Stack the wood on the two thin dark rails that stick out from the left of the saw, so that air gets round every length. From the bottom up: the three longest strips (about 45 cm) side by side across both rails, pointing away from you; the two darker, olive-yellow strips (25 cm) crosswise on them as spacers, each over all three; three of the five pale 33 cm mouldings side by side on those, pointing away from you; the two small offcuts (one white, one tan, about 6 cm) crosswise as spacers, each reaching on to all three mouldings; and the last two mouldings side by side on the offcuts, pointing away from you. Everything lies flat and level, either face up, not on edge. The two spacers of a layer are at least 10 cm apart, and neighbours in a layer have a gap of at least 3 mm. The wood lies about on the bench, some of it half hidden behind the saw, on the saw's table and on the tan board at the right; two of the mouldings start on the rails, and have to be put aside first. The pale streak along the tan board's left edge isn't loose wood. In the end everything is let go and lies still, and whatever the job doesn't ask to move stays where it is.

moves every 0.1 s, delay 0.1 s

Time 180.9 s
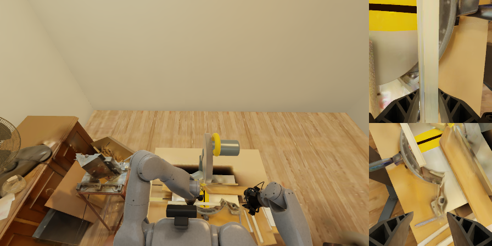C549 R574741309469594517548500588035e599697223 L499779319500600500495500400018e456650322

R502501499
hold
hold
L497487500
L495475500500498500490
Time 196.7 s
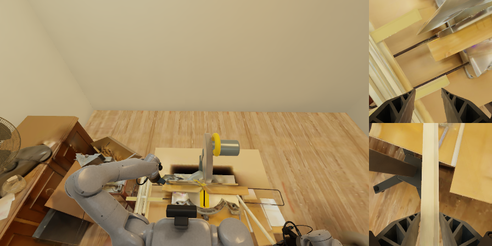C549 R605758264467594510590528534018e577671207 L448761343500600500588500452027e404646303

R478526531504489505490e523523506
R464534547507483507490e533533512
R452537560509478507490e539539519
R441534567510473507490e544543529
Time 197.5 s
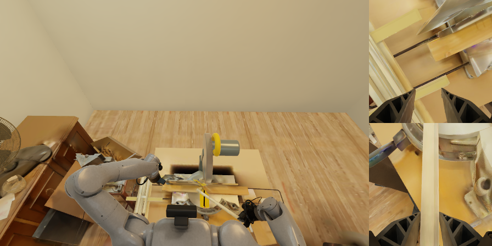C549 R568780301452588504552525582018e601694227 L448761343500600500588500452027e404646303

R439497540514469496490e526514559
R448494530513472496490e519505554
R459494520510477495490e513500547
R472495513508483495490e508497536
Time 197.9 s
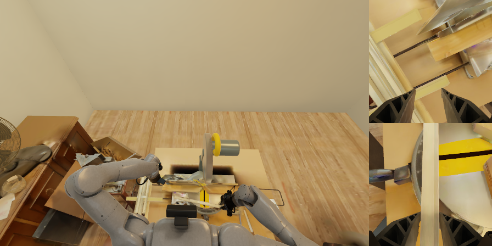C549 R545779315455589501516507598018e609700248 L448761343500600500588500452027e404646303

R483495508506489497490e504496521
R493498503502495499490e501498509
R498499501
hold
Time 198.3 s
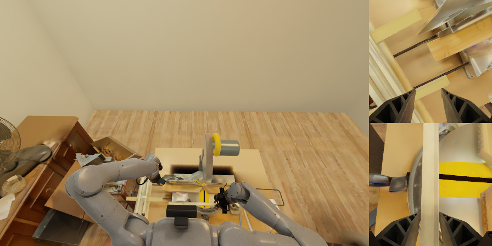C549 R539778317458591501503500600018e611699256 L448761343500600500588500452027e404646303

hold
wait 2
L505501500500504501500e506499504
L519503501502515503500e520497514
L541506499503529505500e537497525
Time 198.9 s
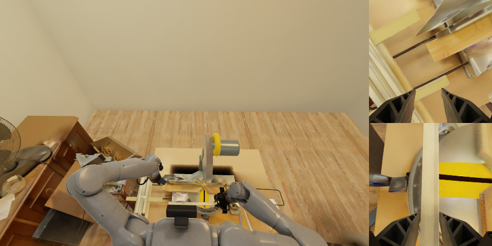C549 R539778317458591501503500600018e611699257 L450761343499600501585502448027e407646305

L563511489502541505500e553501534
L579518471499548504500e563508537
L586522452497550501500e567515535
L581522438494547498500e563519528
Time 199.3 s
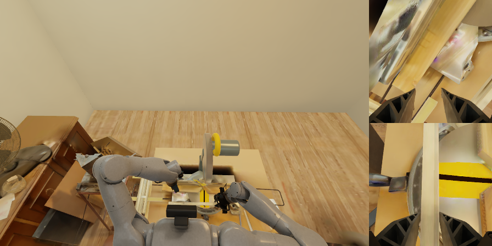C549 R539778317458591501503500600018e611699257 L476766338495600506541507409027e425647317

L565517438494538497500e552519519
L541510455495523498500e533514511
L517504479497509499500e514507505
L504501496
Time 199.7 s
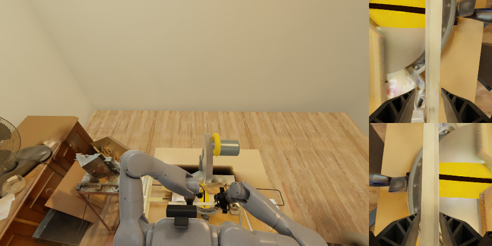C549 R539778317458591501503500600018e611699257 L499771319500600500498500400027e443653325

hold
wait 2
L501502500500500500509
L500503500500500500509
L500504500500500500506e509493494
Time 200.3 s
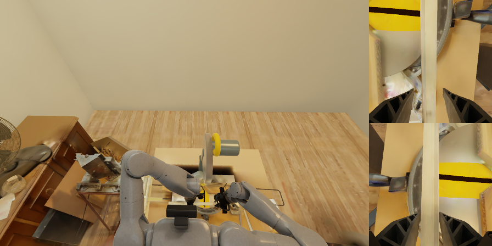C549 R539778317458591501503500600018e611699257 L499772318500600500497500400033e444653325

L500504501e512491492
L498504502
L499504501
L499504500
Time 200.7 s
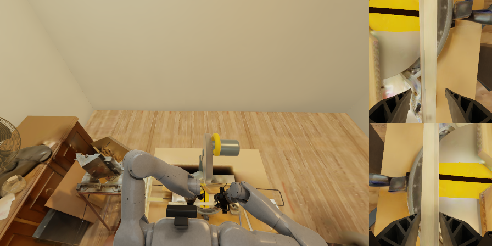C549 R539778317458591501503500600018e611699257 L500773318500600500497500400036e447651324

L499504500e508496496
L499505500e509495495
L499504502
L499504501
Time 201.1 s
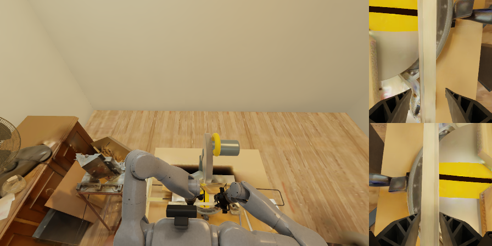C549 R539778317458591501503500600018e611699257 L500775318500600500497500400036e450651323

L499504500
L499504500
L500504500
L500505500
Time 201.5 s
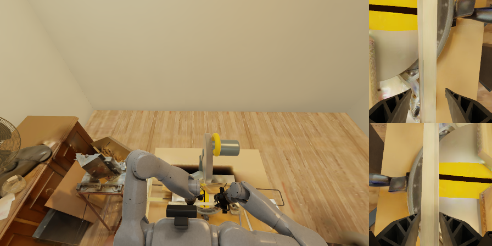C549 R539778317458591501503500600018e611699257 L499777318500600500497500400036e451652324

L499505500
L499505500
L500504501
L500504501
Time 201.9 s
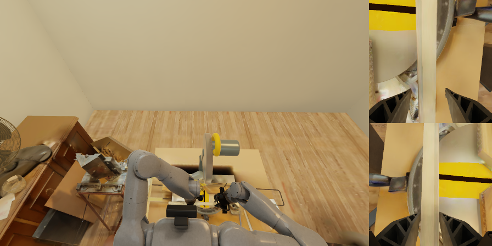C549 R539778317458591501503500600018e611699257 L499778318500600499497499400036e451653324

L499503501
hold
Le503497497
Le503497497
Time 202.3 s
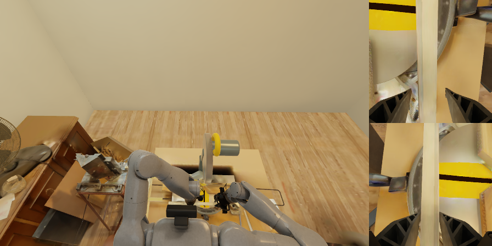C549 R539778317458591501503500600018e611699257 L500779318500600499497499400036e452653324

hold
L499500500500499500464
L499500500500499500464
L500500500501500500479
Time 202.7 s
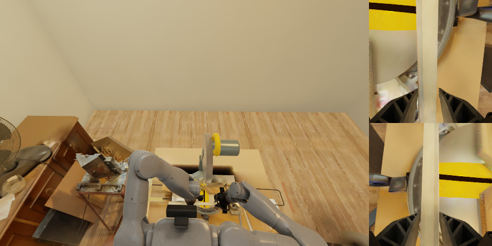C549 R539778317458591501503500600018e611699257 L499779318500600500497500400020e453652324

L500500500500500500483
L500500500500500500483
L500500500500500500483
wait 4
R500500500500501500519
R500500500500501500519
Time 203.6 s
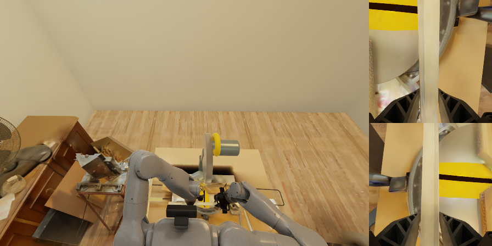C549 R539778317458591501503500600019e611699257 L499779318500600500497500400018e453652324

R500500499500500500515
hold
hold
hold
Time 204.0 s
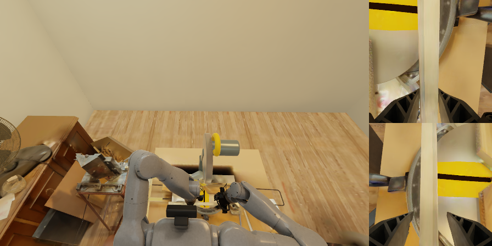C549 R539778317458591502504500600035e611699256 L499779318500600500497500400018e453652324

hold
R504488499
R509476498500501500500
R523465498501509498500
R534461494500514497500
R540460493501517498500
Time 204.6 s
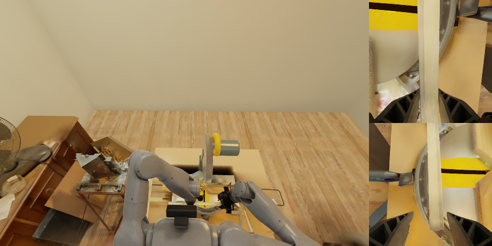C549 R546768315460592502510502600035e609702247 L499779318500600500497500400018e453652324

R543461492501518497500
R544462491501518497500e483499464
R543462491501518497500e485486469
R545464487499519497500
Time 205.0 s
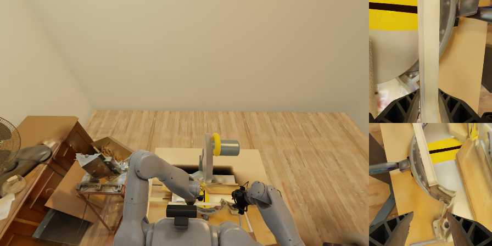C549 R562751312465593511533500595035e603704231 L499779318500600500497500400018e453652324

R545464487499518498500
R528481491499511498500
R511497495499504499500
hold
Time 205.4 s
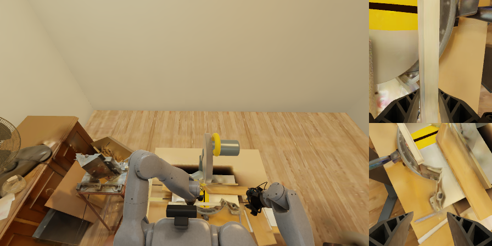C549 R576740309470594518550500587035e598696222 L499779318500600500497500400018e453652324

hold
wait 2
L498488500
L496476501500498500490
L486473506500491501490
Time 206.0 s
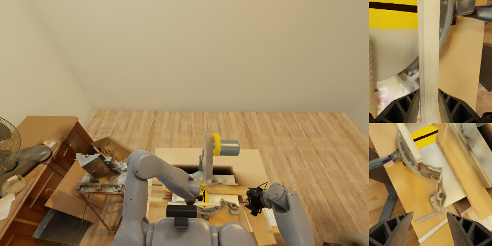C549 R576741309470594517550500587035e598696222 L499776317500600499498499400018e451650323

L476475509500485503490
L471477512501482503490
L472478513502482502490
L472479513502482501490e480478475
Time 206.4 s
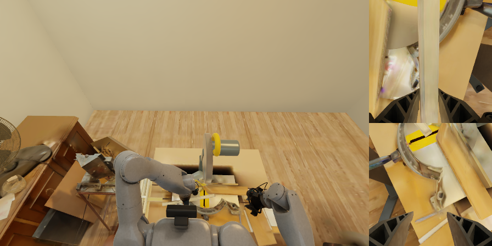C549 R576741309470594517550500587035e598696222 L490767320497600498519499402018e442643316

L473479514502482501490e482479473
L474479515502482501490
L474479515502482500490
L475480515502482499490
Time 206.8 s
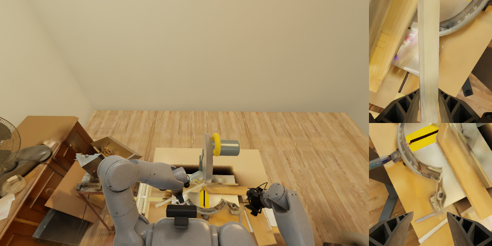C549 R576741309470594517550500587035e598696222 L479758324496600498544500410018e434635306

L475480515502482499490e486487472
L475480516502482499490e490487471
L475480517502481500490
L477480516502481499490
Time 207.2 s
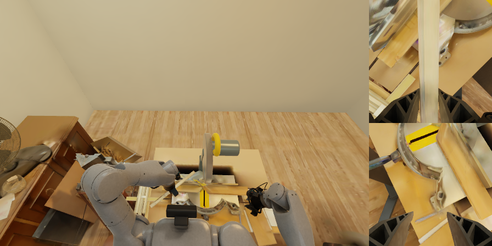C549 R576741309470594517550500587035e598696222 L469751328497600499565501424018e428631296

L477480517502482498490
L477480517502482498490
L477481517502482498490e502492476
L486488511502489499490e507493484
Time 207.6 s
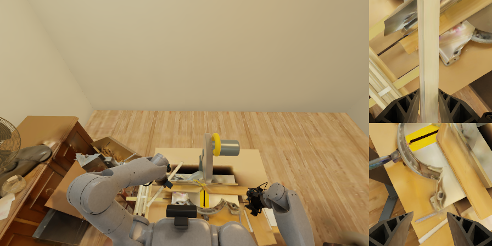C549 R576741309470594517550500587035e598696222 L460743333500600500583499444018e424629288

L493495506501496501490
L498499502
hold
hold
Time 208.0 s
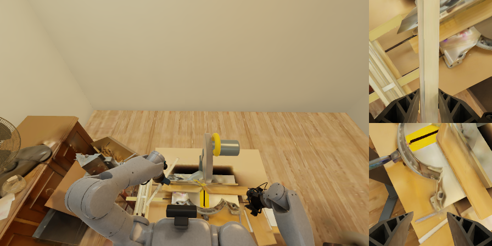C549 R576741309470594517550500587035e598696222 L458741335501600501586500449018e425627285

L497503505501499499490e495502504
L491514515502495497490e481510516
L481529526502490495490e465522531
L468547529501484494490e452536540
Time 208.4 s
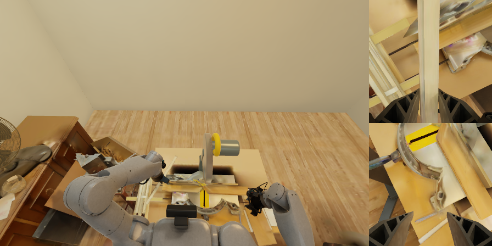C549 R576741309470594517550500587035e598696222 L454745340502600503588499453018e419631288

L455563523499479496490e446548539
L445574507496476499490e447555532
L442575491495476502490e453555521
L449565480494479504490e463547511
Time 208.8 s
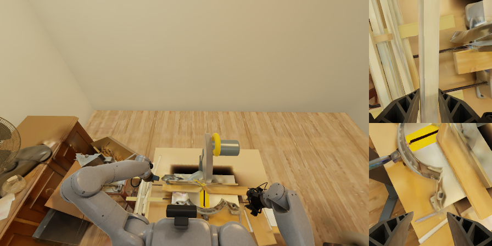C549 R576741309470594517550500587035e598696222 L435770347503600505598498481018e400648301

L467542481495486503490e477531504
L486518491498495501490e490513501
L497504499
hold
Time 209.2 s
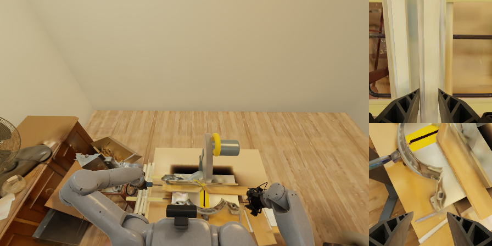C549 R576741309470594517550500587035e598696222 L423784341500600500600500496018e391659303

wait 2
L500501501
L500503501
L500504501
L500504501
L500504501
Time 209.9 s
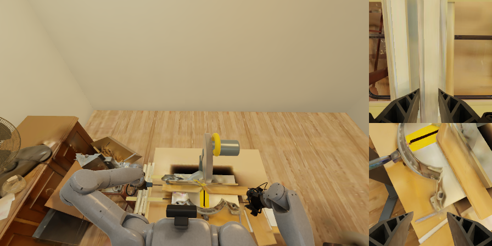C549 R576741309470594517550500587035e598696222 L423785341499600500600501496018e391660304

L501504501
L501503501
L500503501
L500503501
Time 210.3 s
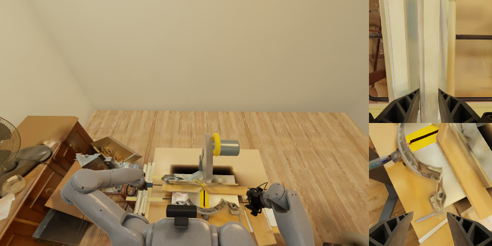C549 R576741309470594517550500587035e598696222 L423787341499600500600501496018e391661305

L501504501
L501503501
hold
hold
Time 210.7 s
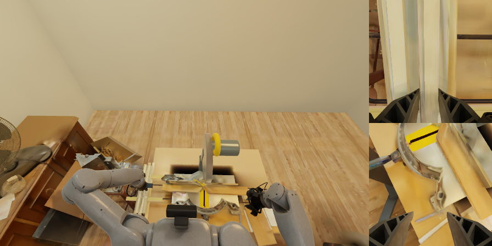C549 R576741309470594517550500587035e598696222 L423788341500600500600500496018e391662305

hold
hold
L500500501500500499514
L500500501500500500507
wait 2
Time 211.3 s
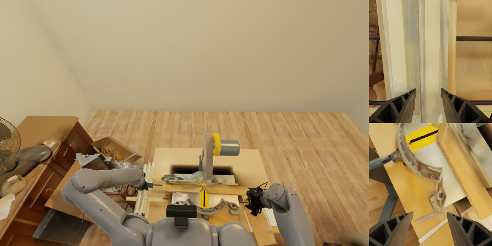C549 R576741309470594517550500587035e598696222 L423788342500600500600500496026e391662305

hold
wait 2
L500489499
L500479500
L500465503
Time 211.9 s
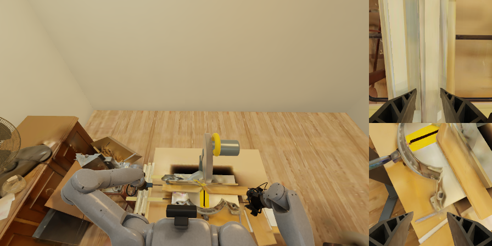C549 R576741309470594517550500587035e598696222 L423786341500600500600500496025e391660304

L500456504
L500452506
L499452507
L499452507
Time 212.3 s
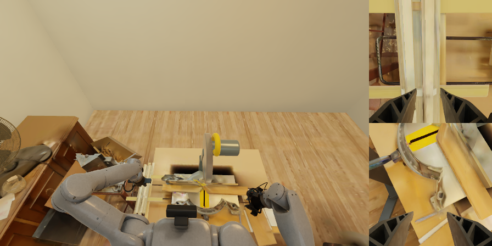C549 R576741309470594517550500587035e598696222 L424769342500600499600500496025e392651295

L499452507
L498471506
L497490504e508491495
Le506495500
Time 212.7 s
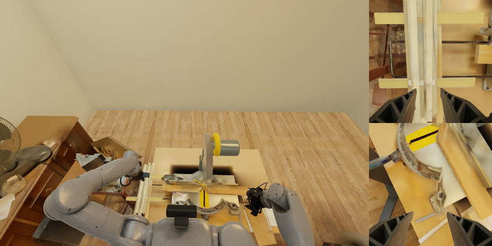C549 R576741309470594517550500587035e598696222 L424755344500600500600500496025e395644287

L498500500
hold
hold
hold
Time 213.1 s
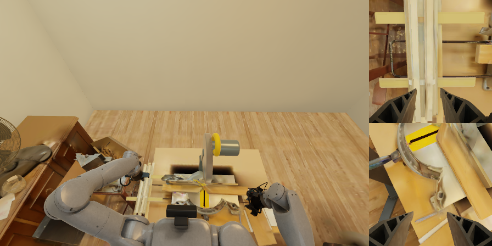C549 R576741309470594517550500587035e598696222 L423754344500600500600500496025e397643288

hold
hold
hold
hold
